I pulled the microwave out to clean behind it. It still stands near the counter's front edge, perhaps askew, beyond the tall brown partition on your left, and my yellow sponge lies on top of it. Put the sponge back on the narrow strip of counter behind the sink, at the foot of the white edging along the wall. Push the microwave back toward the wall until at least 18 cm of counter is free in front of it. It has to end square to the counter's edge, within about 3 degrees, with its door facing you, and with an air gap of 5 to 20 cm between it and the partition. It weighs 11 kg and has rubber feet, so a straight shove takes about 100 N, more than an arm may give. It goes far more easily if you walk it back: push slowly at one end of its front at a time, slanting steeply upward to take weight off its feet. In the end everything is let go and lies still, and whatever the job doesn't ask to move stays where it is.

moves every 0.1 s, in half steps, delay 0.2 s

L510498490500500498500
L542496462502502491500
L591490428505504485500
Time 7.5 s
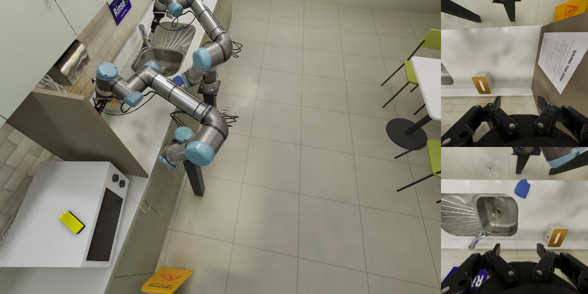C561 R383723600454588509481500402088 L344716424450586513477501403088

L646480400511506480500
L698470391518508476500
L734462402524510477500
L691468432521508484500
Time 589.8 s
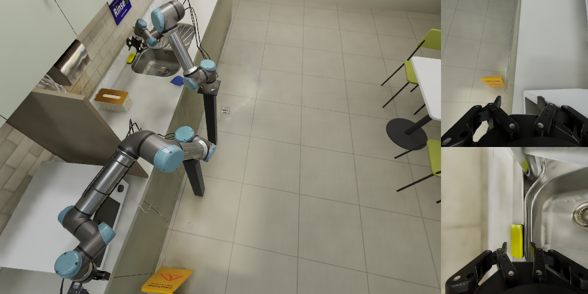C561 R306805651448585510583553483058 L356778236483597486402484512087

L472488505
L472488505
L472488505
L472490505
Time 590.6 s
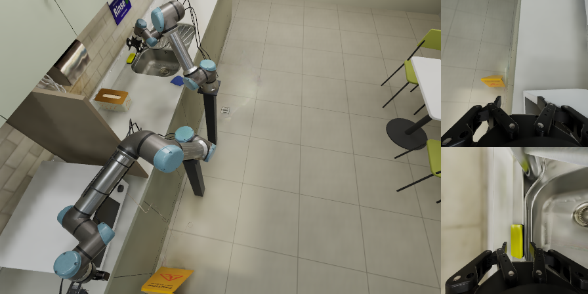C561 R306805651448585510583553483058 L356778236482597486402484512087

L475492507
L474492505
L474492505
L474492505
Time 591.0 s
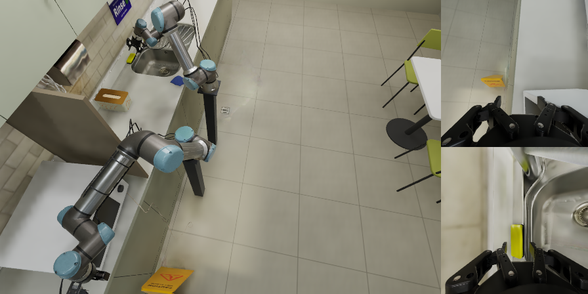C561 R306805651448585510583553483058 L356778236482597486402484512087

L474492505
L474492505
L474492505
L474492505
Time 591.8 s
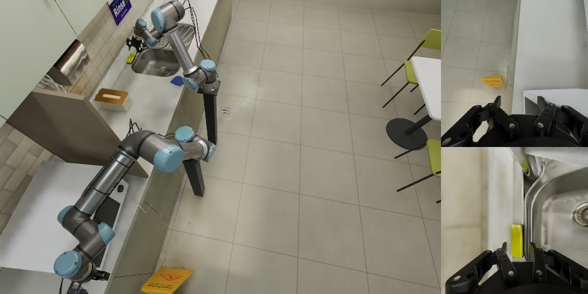C561 R306805651448585510583553483058 L356777236482597486402484512087

L472492505
L472492505
L472490503
L472490503
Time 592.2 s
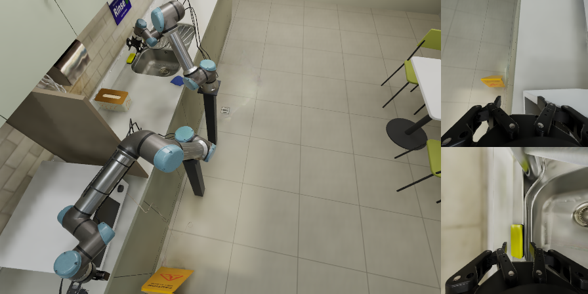C561 R306805651448585510583553483058 L356777236482597485402484512087

L472490503
L472492505
L472492505
L472490505
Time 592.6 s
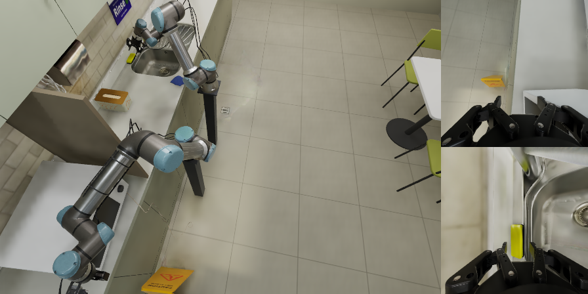C561 R306805651448585510583553483058 L356777236482597486402484512087

L472490505
L472490505
L472490505
L472490505
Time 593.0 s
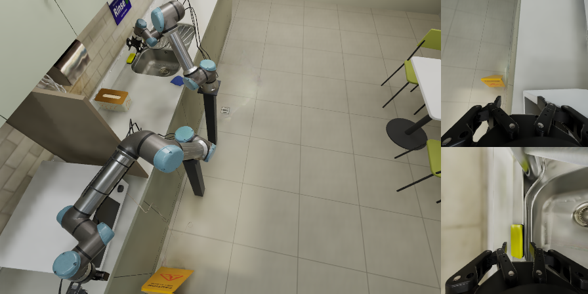C561 R306805651448585510583553483058 L356777236482597486402484512087

L470488505
L470490503
L472490505
L470490503
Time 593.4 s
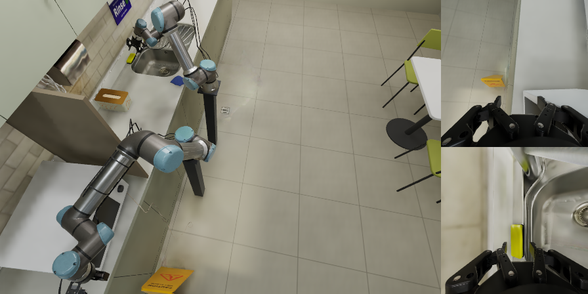C561 R306805651448585510583553483058 L355777236483597486402484512087

L470488505
L470488503
L470490503
L500500500500500500500
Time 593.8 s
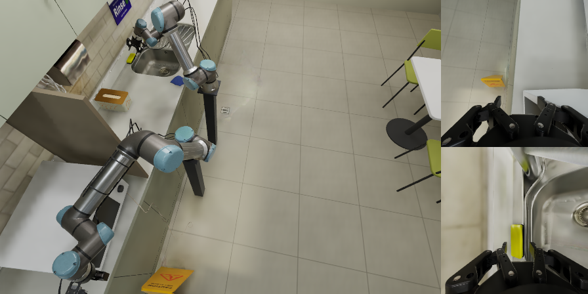C561 R306805651448585510583553483058 L355776236482597486402484512087

hold
L504508501
L504508501
L506508501
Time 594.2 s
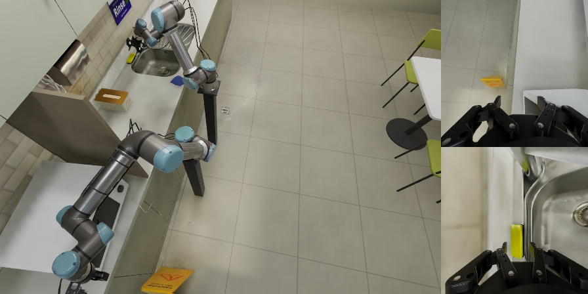C561 R306805651448585510583553483058 L355776236482597486402484512087

L508508501
L510504500
L510502498
L512500498
L512500498
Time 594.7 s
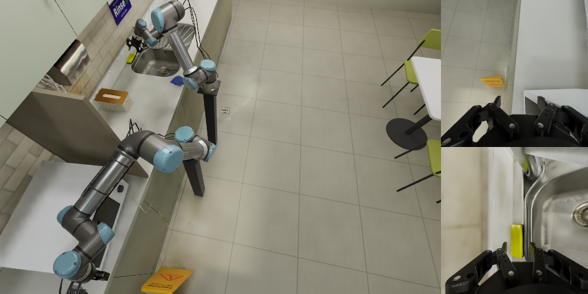C561 R306805651448585510583553483058 L356777236482597486402484512088

L512500500
L510500500
L507500503
L505498505
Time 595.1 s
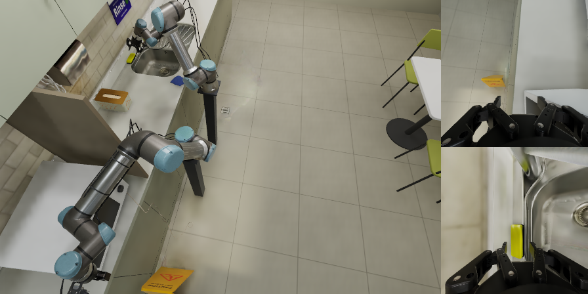C561 R306805651448585510583553483058 L357778236483597486402484512088

L505498505
L505498505
L503498506
L503498504
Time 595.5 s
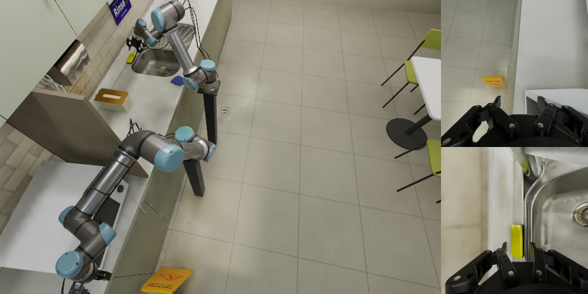C561 R306805651448585510583553483058 L357778236483597486402484512088

L503498504
L502496502
L502496502
L502496500
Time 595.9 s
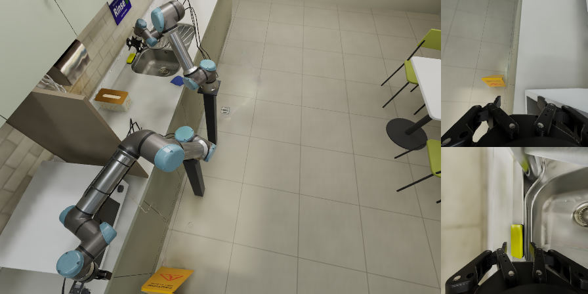C561 R306805651448585510583553483058 L357778236483597486402484512088

hold
L498496500
L492494499498502502500
L490492500
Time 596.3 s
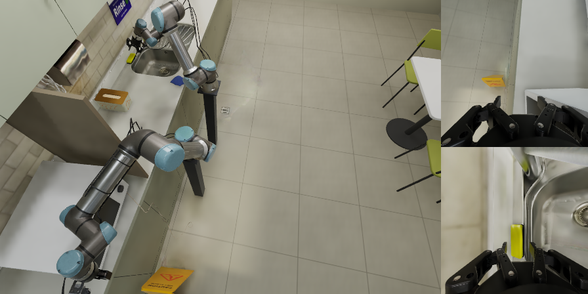C561 R306805651448585510583553483058 L357778237482597486402484512088

L490494500
L492496499
L494498499
L496498499
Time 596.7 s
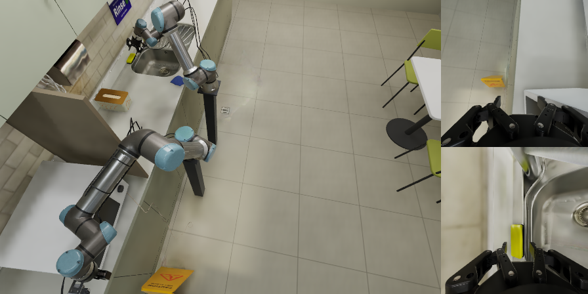C561 R306805651448585510583553483058 L357777236482597485402483512088

hold
hold
hold
L496500501
L496502501
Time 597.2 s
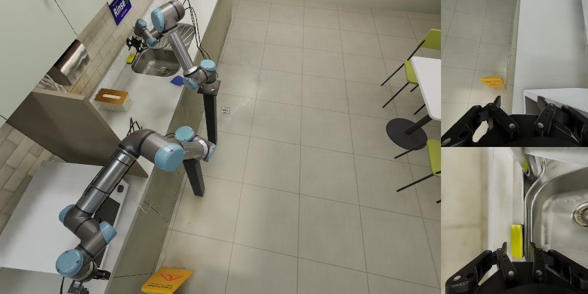C561 R306805651448585510583553483058 L356777236481597485402483513088

L494504501
L494504501
L494504501
L496504501
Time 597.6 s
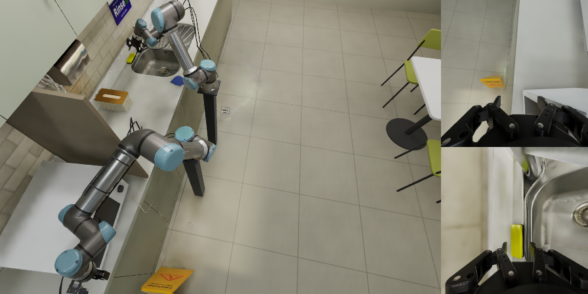C561 R306805651448585510583553483058 L356776236481597485402483513088

L496504501
L494504501
L492502501
L492502501
L490502502
L490502502
L488502502
L487502504
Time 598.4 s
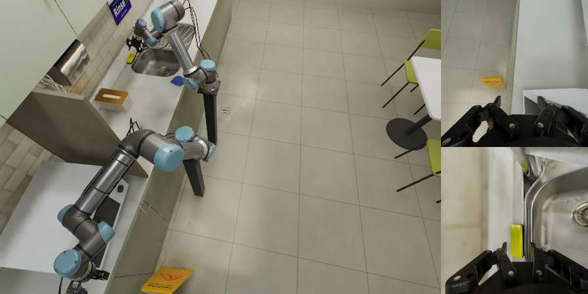C561 R306805651448585510583553483058 L355776236482597485402484512087

L487500504
L485500505
L485500505
L483500505
L483500505
L483500505
L483500505
L483500505
L483500505
L482500503
L482500503
L482500503
L482500503
L482500503
L482500503
L482500503
L482500503
L478498504
L476498502
L474496503
L470494501
L468494502
L468492502
L466494502
L464492503
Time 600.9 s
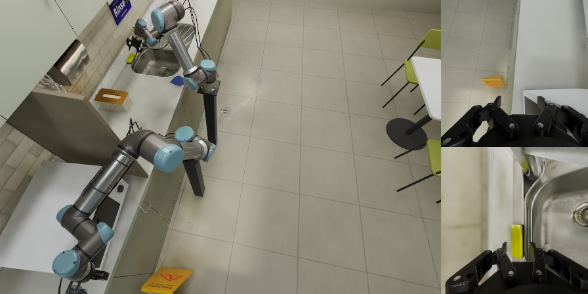C561 R306805651448585510583553483058 L355776236482597485402484512087

L462492501
L462492503
L464494505
L464494505
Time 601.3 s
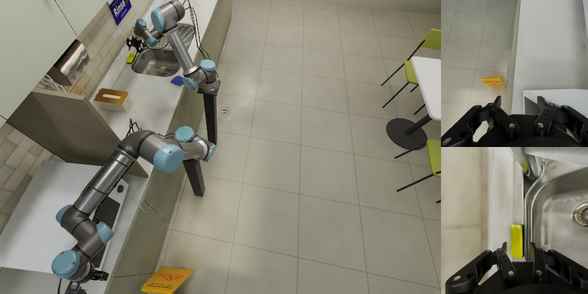C561 R306805651448585510583553483058 L355776236483597485402484512087

L464494505
L466496504
L468496504
L470498505
L472500505
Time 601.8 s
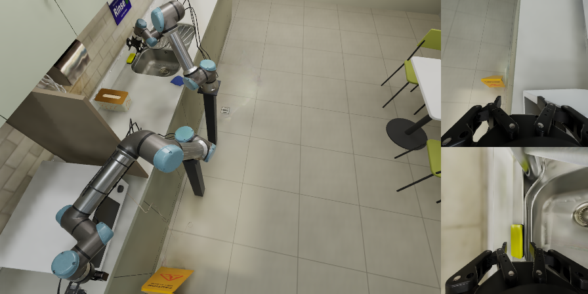C561 R306805651448585510583553483058 L355776235483597485402484512087

L474500505
L474500505
L474502505
L474502505
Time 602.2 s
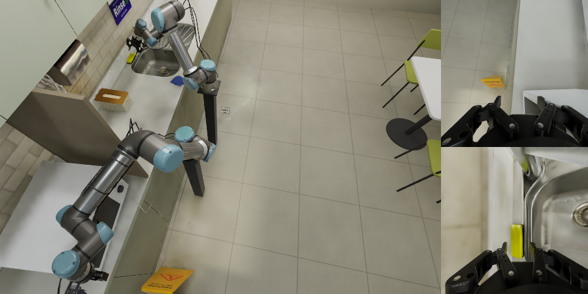C561 R306805651448585510583553483058 L355776235482597485402484512087

L474502505
L474502505
L474502505
L474502505
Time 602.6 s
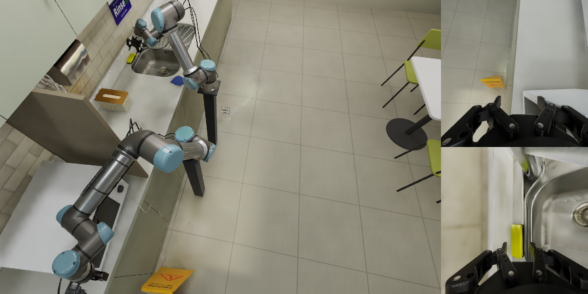C561 R306805651448585510583553483058 L355776235482597485402484512087

L474502505
L475502507
L475502507
L474502505
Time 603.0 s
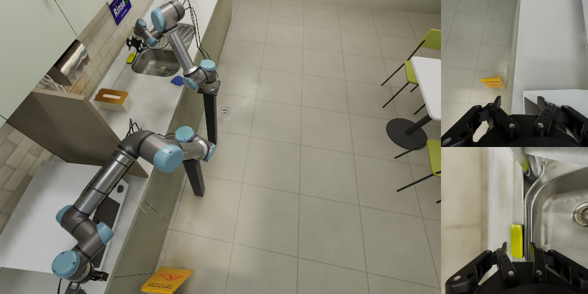C561 R306805651448585510583553483058 L355776235482597485402484512087

L474502505
L474502505
L474502505
L475502507
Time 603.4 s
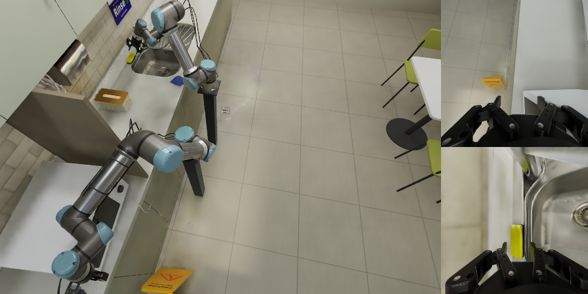C561 R306805651448585510583553483058 L355776235482597485402484512087

L474500505
L470498503
L468496502
L466492502
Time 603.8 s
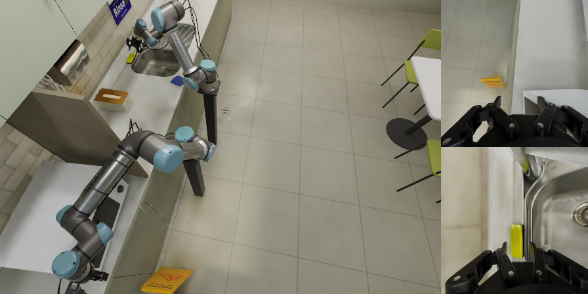C561 R306805651448585510583553483058 L355776235482597485402484512087

L462490501
L462490501
L462492501
L500500500500500500500
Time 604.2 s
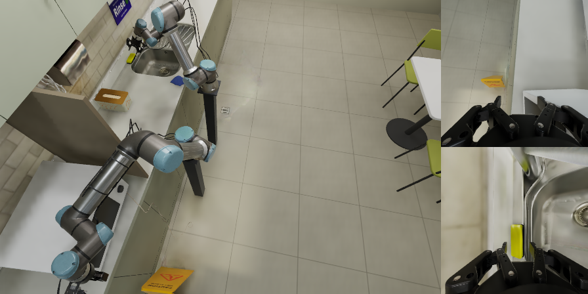C561 R306805651448585510583553483058 L355776235483597485402484512087

hold
hold
hold
hold
L506502499
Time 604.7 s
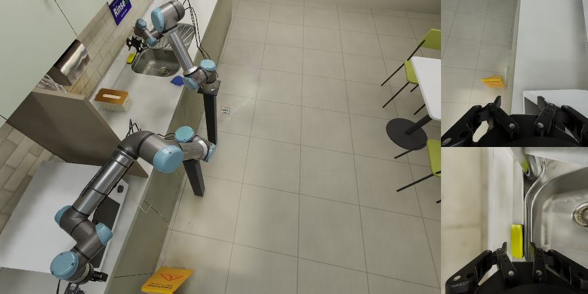C561 R306805651448585510583553483058 L355775235483597485402484512087

L514502499
L514502499
L512508500
L511512502
L507516503
L505516503
L505518503
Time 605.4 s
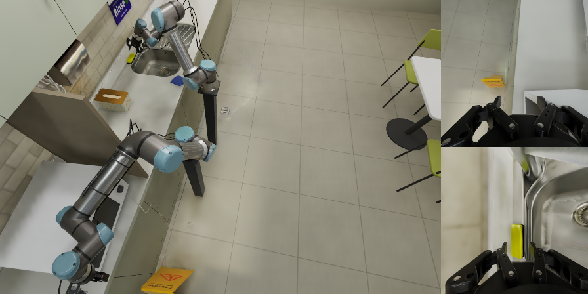C561 R306805651448585510583553483058 L356776235483597485402484512088

L505516503
L505516503
L505516503
L503514504
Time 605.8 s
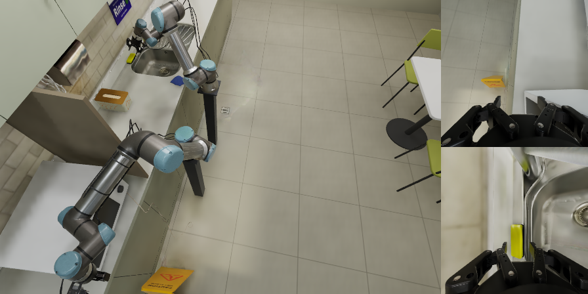C561 R306805651448585510583553483058 L356778235483597485402484512088

L503512504
L503510504
L503510504
L503510504
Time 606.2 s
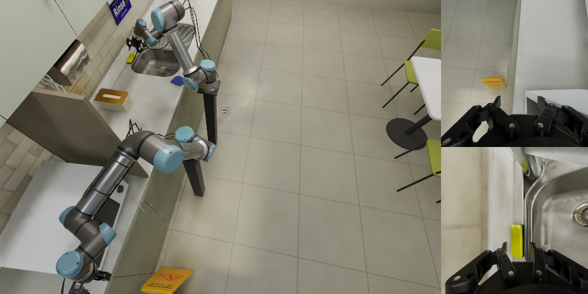C561 R306805651448585510583553483058 L356779235482597485402484512088

L503510504
L503508504
L502508502
L502508502
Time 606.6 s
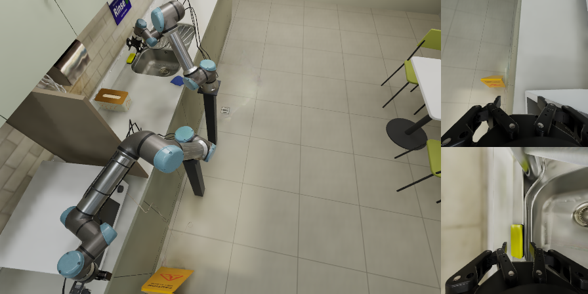C561 R306805651448585510583553483058 L356781236483597485402484512088

L502508502
L503510504
L503510504
L503510504
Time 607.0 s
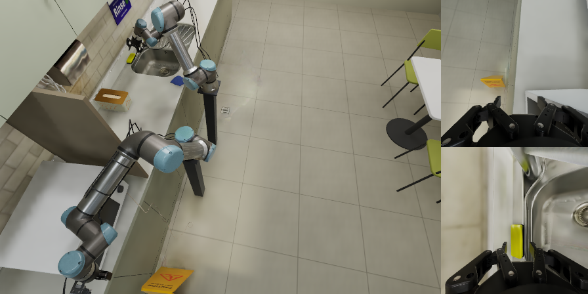C561 R306805651448585510583553483058 L356782236482597485402484512088

L502508502
L502506502
L502504502
L502504502
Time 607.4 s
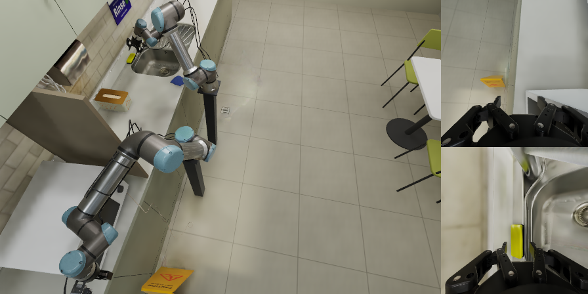C561 R306805651448585510583553483058 L356783236482597485402484512088

L502504502
hold
hold
hold
hold
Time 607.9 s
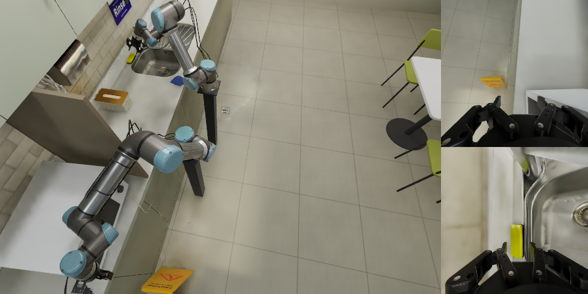C561 R306805651448585510583553483058 L357783236483597485402484512088

L498498500
L494496499500502502500
L492496499
L492498499
L492498499
L494500499
L496502501
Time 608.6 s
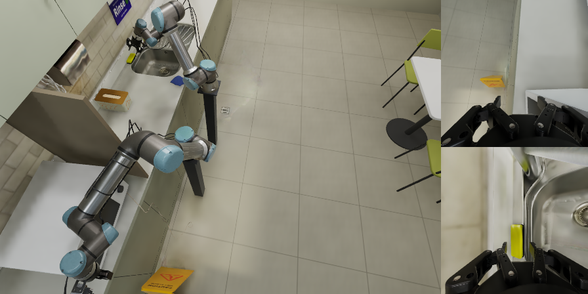C561 R306805651448585510583553483058 L356783236482597485402484512088

hold
hold
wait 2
L498500500
L498500498
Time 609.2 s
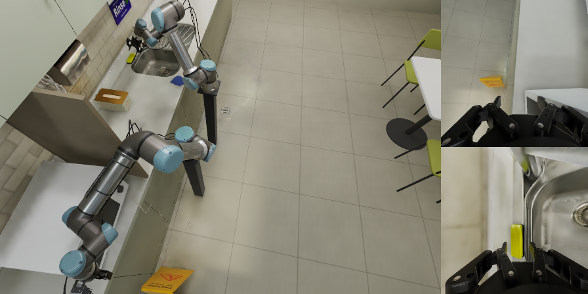C561 R306805651448585510583553483058 L356783236482597485402483513088

L496498499
L496498499
L496498501
L496498501
L496498501
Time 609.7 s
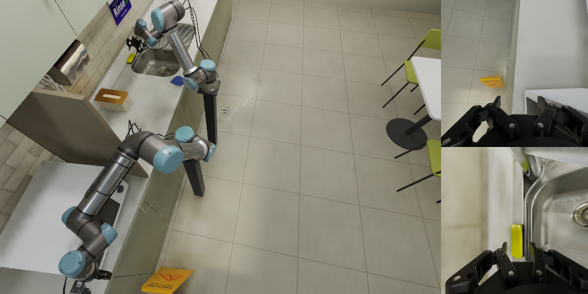C561 R306805651448585510583553483058 L355783236482597486402483513088

L496496501
L496496501
L494496501
L494496501
L492496499
L492494499
L490494500
L490494502
L488494502
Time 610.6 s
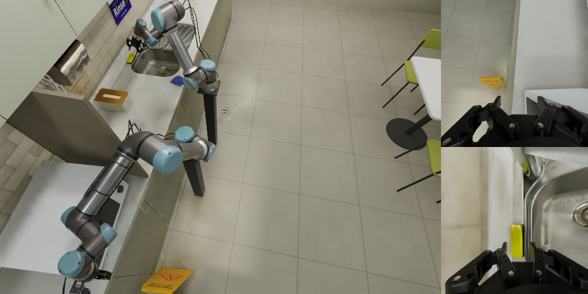C561 R306805651448585510583553483058 L355783236482597486402484513087

L488494502
L486494503
L486494503
L486494503
L486494503
L486494503
L486494503
L486494503
L486494503
L484494503
L484494503
L484494503
L486494503
L486494503
L486494503
L486494503
L486494503
L484492503
L484492503
L484492503
L484492501
L484492501
L484490501
L482490501
L482490503
L482490503
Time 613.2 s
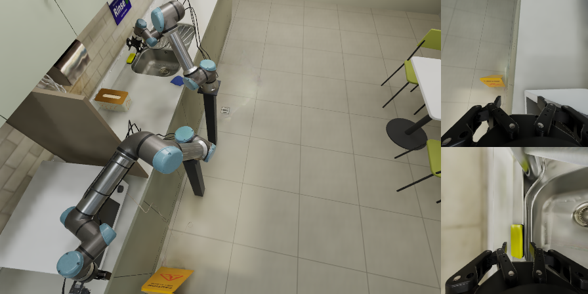C561 R306805651448585510583553483058 L355782236483597486402484512087

L482490503
L482490503
L482490503
L482490503
L480490504
L480488504
L480488504
L480488504
L480488504
L480490504
L480490504
L480490504
L480490504
L480490504
L480490504
L480490504
L480490504
L480490504
L480490504
L480490504
L480490504
L480488504
L480488504
L480488504
L478488504
L478488504
L478488504
L478488504
L478486502
L478486502
L478486502
L476486502
L476488504
L476486504
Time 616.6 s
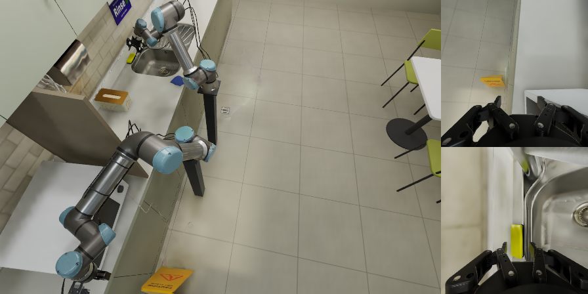C561 R306805651448585510583553483058 L355782236483598486402485512087

L476486504
L476486504
L476486504
L476486504
L476486504
L476488502
L476488502
L476488502
L476488504
L476488504
L476488504
L476488504
L476488504
L476488504
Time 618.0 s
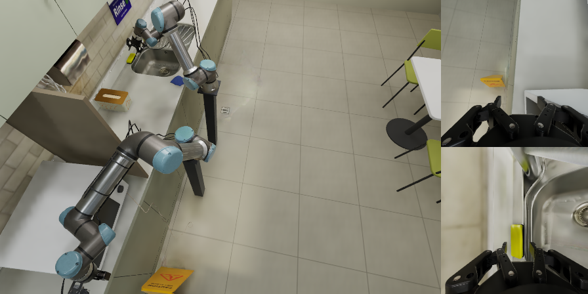C561 R306805651448585510583553483058 L355781236483598486402485512087

L476488504
L476490504
L476490504
L476488504
L476488504
L476488504
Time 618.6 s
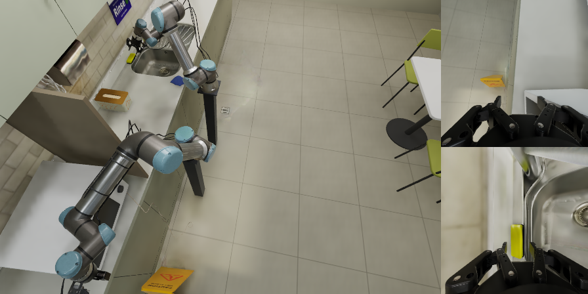C561 R306805651448585510583553483058 L355781236483597486402485512087

L476488504
L476488504
L476488504
L474488505
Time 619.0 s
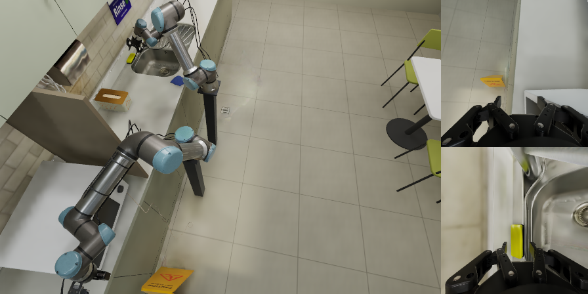C561 R306805651448585510583553483058 L355781236483598486402485512087

L474488505
L474486505
L474486505
L474486505
L474488505
L474488505
